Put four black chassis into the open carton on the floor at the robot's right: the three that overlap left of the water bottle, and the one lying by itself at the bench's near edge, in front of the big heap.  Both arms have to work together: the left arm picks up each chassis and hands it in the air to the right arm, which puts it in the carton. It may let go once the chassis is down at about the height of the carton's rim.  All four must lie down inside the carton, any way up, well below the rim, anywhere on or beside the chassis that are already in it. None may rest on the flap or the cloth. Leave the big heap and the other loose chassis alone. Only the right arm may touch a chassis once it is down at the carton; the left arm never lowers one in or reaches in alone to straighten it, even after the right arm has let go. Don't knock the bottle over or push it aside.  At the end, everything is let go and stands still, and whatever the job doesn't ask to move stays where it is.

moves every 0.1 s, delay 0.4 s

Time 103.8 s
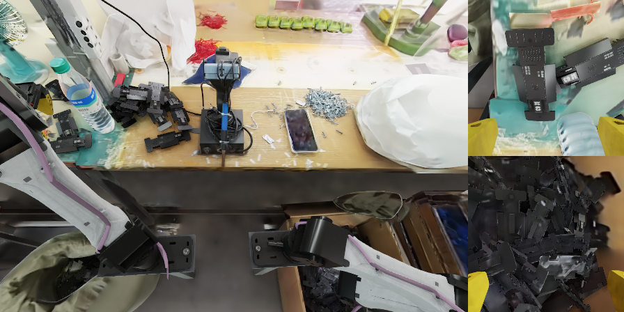C559 R613729228541581458481463409090 L386615337502599511483489598074

R501487505502499501500 L500512499501500500500
R502475510504498502500 L500523498503499501500
R506452518507497504500 L500533498504498501500
R516434521509496503500 L497532500507498503500
R519422527511495504500 L492522504509497506500
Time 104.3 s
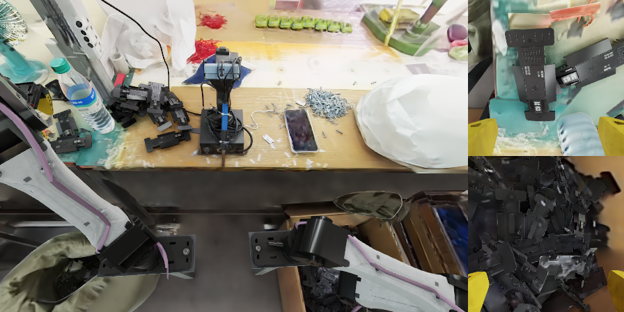C559 R613729228541581458481463409090 L386615337502599511483489598074

R515421532513494505500 L489516506511497507500
R505426538514494509500 L489506508510497507500
R495431542516494513500 L490502508509498506500
R488435545516492515500 L492501507507498504500
R482435547516492517500 L494500504505498503500
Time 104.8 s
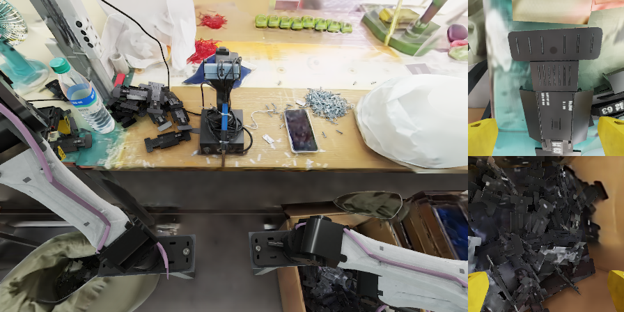C559 R615705234538585465486467406090 L388632334505599510482491598074

R473438551515490518500 L496499502503498502500
R467439554514489519500 L498499500
R462440556513488518500 L497499500
R462438555512487517500 L497499500
R463437555510486514500 L497499500502499501460
